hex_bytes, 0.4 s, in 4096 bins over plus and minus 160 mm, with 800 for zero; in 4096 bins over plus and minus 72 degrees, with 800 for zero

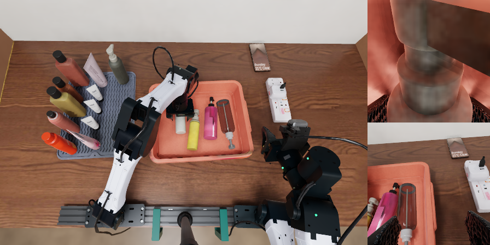R 276 559 191, -8 42 90, 100 6 6, 58. L -3 784 320, 1 98 -19, 100 0 5, 63. Camera 802, 1 93 36, 100 -2 0

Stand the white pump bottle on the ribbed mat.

8008008008008008005F97FA80281D8067EC7FB60F
